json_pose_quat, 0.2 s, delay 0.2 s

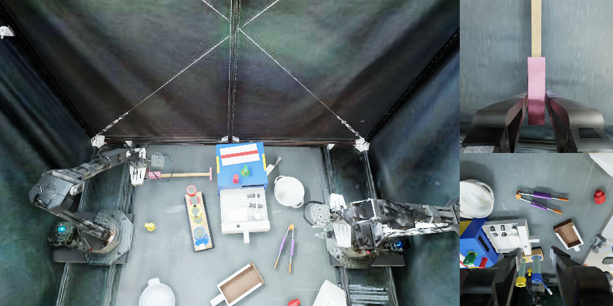R -6 -276 271, 0 43 -91, -100 1 1, 36. L 256 343 34, 3 -21 -98, -100 -7 -2, 20. Camera -223 13 1228, 44 -1 -90, 1 -100 2
{"right": {"position": [-0.006, -0.276, 0.271], "rotation": [0.152, -0.687, 0.694, 0.156], "gripper": 0.036}, "left": {"position": [0.256, 0.343, 0.034], "rotation": [0.068, 0.726, -0.680, 0.084], "gripper": 0.020}}

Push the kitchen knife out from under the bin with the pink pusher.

{"left": {"position": [0.246, 0.355, 0.020], "rotation": [0.080, 0.732, -0.673, 0.069], "gripper": 0.000}}
